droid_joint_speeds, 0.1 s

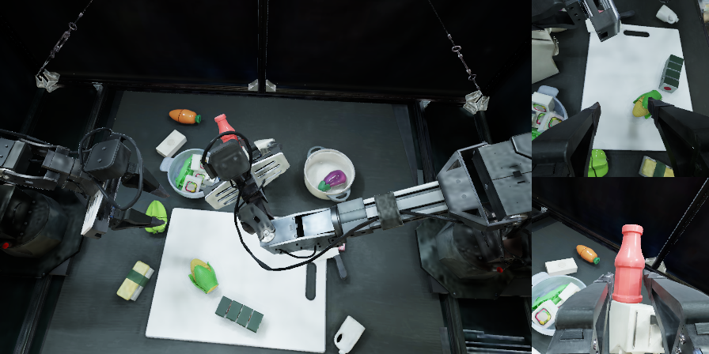R joints 8 21 6 -85 71 97, 128 41 219, 89 40 -22, 45 -84 30, 29. L joints 0 -39 53 -5 23 -2, -4 154 210, -5 -80 -60, -99 -3 12, 46. Camera -218 -26 787, 44 0 -90, 4 -100 2

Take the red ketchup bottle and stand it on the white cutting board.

[0.35, 0.25, 0.08, -0.28, 0.47, 0.29, 1.00, -0.04, 0.14, -0.37, -0.12, 0.48, -0.02, 0.23]
